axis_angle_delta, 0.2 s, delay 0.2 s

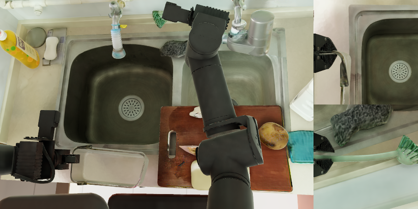R 673 -188 261, 39 4 -92, 88 -30 36, 13. L 231 210 278, 11 0 -99, -1 -100 0, 5. Camera 154 -200 1186, 26 17 -95, 5 -99 -16

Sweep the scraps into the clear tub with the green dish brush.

right position: -9.8 1.8 1.4; rotation: -0.15 -0.97 0.19 8.0; gripper: 0.0
left position: -0.1 -0.3 1.1; rotation: -0.43 -0.59 -0.69 1.2; gripper: 0.0
